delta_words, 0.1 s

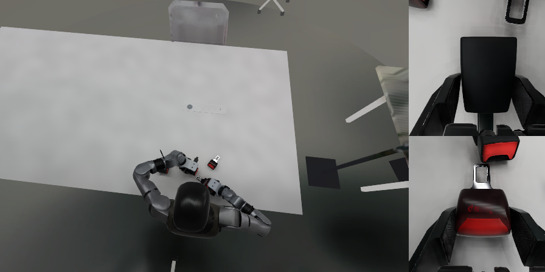R 27 1041 130, -68 58 44, 55 1 84, 50. L -65 1041 212, 37 91 -19, -42 -2 -91, 49. Camera 1066, 1 93 38, 100 -1 0

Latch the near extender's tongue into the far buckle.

R left 5 down 5 away 3 tipright 1 close 42 L left 9 near 8 cw 4 close 43
